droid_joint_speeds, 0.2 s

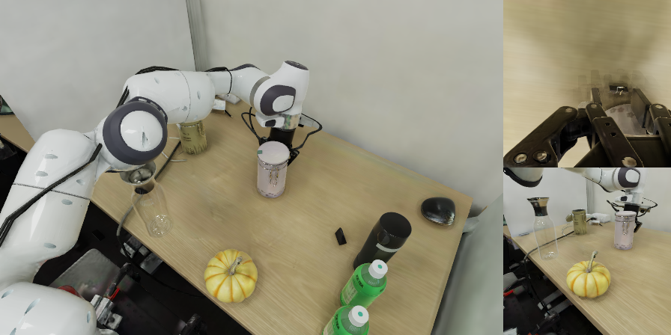R joints 23 63 -48 -63 40 97 155, 695 -58 24, -25 1 -97, 5 -100 -2, 36. Camera 102 -364 779, 55 37 -75, 56 -83 0

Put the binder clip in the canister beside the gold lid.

[0.03, 0.00, -0.03, -0.03, 0.03, 0.00, -0.02, 0.60]
